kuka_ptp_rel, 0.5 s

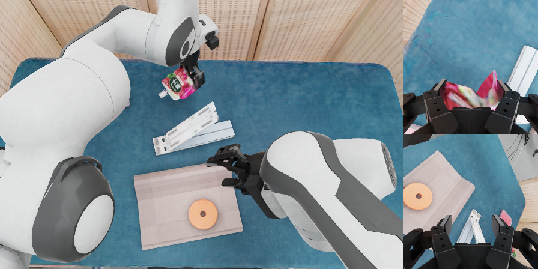R joints 20 -17 -6 -153 63 134 133, 400 -35 247, 8 70 -71, 48 59 64, 59. L joints -3 46 -15 -76 8 121 -11, 720 67 135, -1 -6 -100, -78 -62 4, 68. Camera 246 -2 866, 37 2 -93, 8 -100 1

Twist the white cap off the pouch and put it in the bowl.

R: GRIP(59.7)
L: PTP_REL {A1 2.86, A2 -10.68, A3 -0.34, A4 -14.50, A5 -9.61, A6 4.67, A7 -14.06}
L: GRIP(28.1)
